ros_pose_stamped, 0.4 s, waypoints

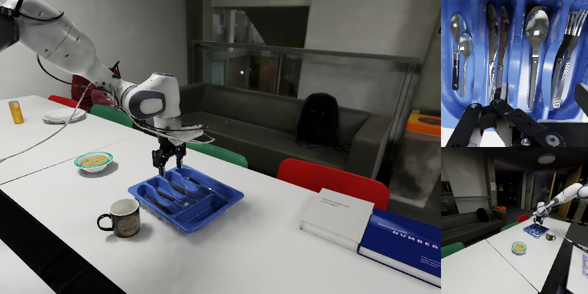R 617 -211 130, 0 -2 -100, -100 3 0, 78. Camera -8 -841 624, 76 51 -41, 57 -82 2
pose: {position: {x: 0.6168, y: -0.2109, z: 0.1299}, orientation: {x: 0.696, y: -0.718, z: 0.008, w: 0.009}}
gripper: {position: 0.0784}

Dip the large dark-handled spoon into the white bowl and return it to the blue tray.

pose: {position: {x: 0.6151, y: -0.2093, z: 0.1268}, orientation: {x: 0.696, y: -0.718, z: 0.004, w: 0.008}}
gripper: {position: 0.0876}
